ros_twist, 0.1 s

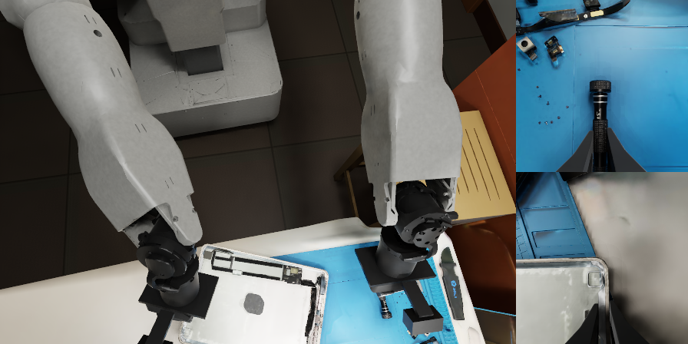R 764 -82 29, 50 -17 -85, -39 -92 -5, 9. L 790 266 20, 52 -3 -86, -5 -100 0, 10. Base. Camera 710 56 591, -29 6 -95, 19 98 0

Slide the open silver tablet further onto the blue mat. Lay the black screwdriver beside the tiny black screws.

right_twist: {linear: {x: 0.002, y: 0.003, z: -0.014}, angular: {x: 0.01, y: 0.04, z: -0.03}}
right_gripper: {position: 0.026}
left_twist: {linear: {x: 0.000, y: 0.000, z: 0.000}, angular: {x: 0.00, y: 0.00, z: 0.00}}
left_gripper: {position: 0.024}
cmd_vel: {linear: {x: 0.000, y: 0.000}, angular: {z: 0.00}}
